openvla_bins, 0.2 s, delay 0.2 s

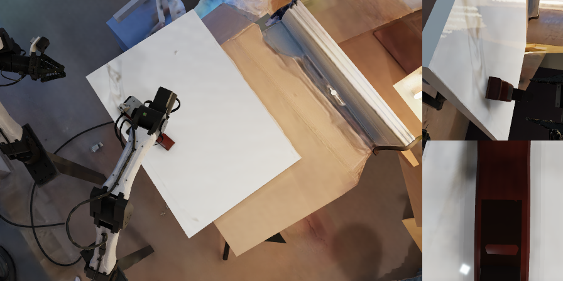R -209 -49 1343, -31 -2 95, 64 -74 19, 77. L -485 -224 1387, 96 14 24, 26 -16 -95, 61. Camera 1406, 0 -18 -98

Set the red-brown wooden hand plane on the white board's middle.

128 132 142 127 128 128 212 128 128 128 128 128 128 168
